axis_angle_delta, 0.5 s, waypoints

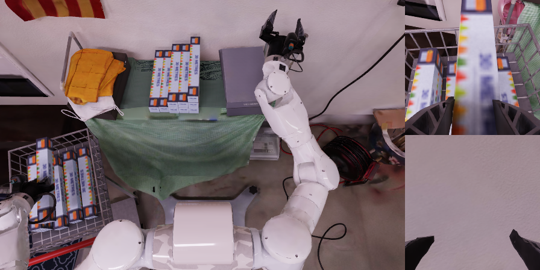R 690 -270 379, 95 -25 16, -20 -94 -29, 88. L 224 597 71, 64 14 -75, 22 -97 1, 37. Camera 18 1 1024, 38 0 -93, 0 -100 0

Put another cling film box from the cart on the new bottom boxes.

left position: 4.1 -12.5 9.1; rotation: 0.08 -0.60 -0.79 17.0; gripper: 0.0
